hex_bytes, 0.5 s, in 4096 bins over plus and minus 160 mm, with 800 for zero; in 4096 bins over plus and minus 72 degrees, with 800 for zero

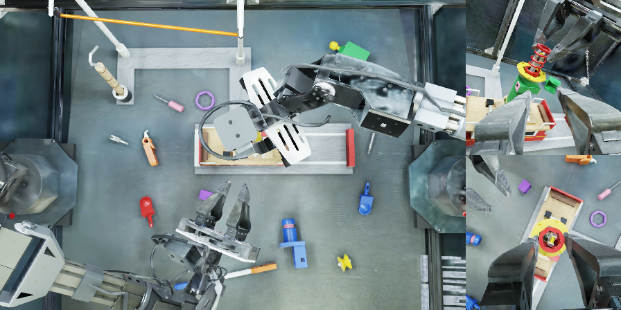R 15 635 85, -43 87 -23, -46 0 89, 26. L -7 658 -3, 32 1 95, 82 -51 -27, 26. Camera 857, -2 100 8, 100 2 0

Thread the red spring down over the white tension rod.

8277E98147F88147F6FFF80080080080080080089E
